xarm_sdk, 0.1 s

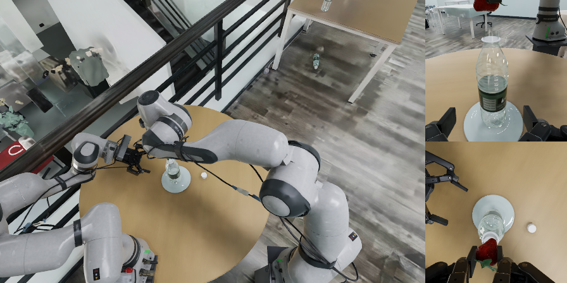R 382 218 288, 0 0 -100, 46 -89 0, 31. L 389 311 158, -8 -91 -41, -100 9 0, 89. Camera -107 -12 1194, 52 4 -85, 6 -100 -1
right.set_servo_cartesian([381.7, 218.3, 288.3, 179.9, 0.2, 27.6])
right.set_gripper_position(291)
left.set_servo_cartesian([389.5, 310.8, 158.1, 179.9, -65.8, -95.1])
left.set_gripper_position(847)

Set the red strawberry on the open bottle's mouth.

right.set_servo_cartesian([382.2, 220.5, 287.2, 179.8, 0.4, 27.7])
right.set_gripper_position(1)
left.set_servo_cartesian([389.4, 310.9, 158.1, 179.8, -65.8, -95.0])
left.set_gripper_position(850)
